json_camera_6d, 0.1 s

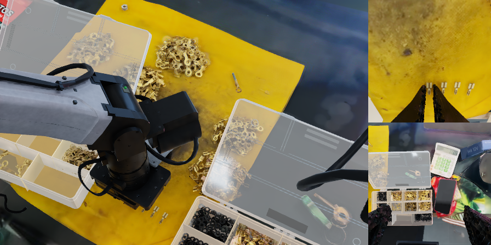R 237 89 454, 25 12 96, 86 43 -27, 94. L -77 120 777, 1 53 85, 85 44 -28, 12. Camera 739, -1 -53 -85
{"right": {"position": [0.237, 0.089, 0.454], "rotation": [0.443, -0.896, 0.000, 0.862, 0.426, -0.274], "gripper": 0.094}, "left": {"position": [-0.077, 0.120, 0.777], "rotation": [0.522, -0.724, 0.450, 0.853, 0.440, -0.282], "gripper": 0.012}}

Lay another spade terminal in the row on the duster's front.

{"right": {"position": [0.237, 0.089, 0.454], "rotation": [0.444, -0.896, -0.001, 0.862, 0.427, -0.273], "gripper": 0.094}, "left": {"position": [-0.077, 0.106, 0.754], "rotation": [0.652, -0.640, 0.407, 0.758, 0.553, -0.345], "gripper": 0.032}}
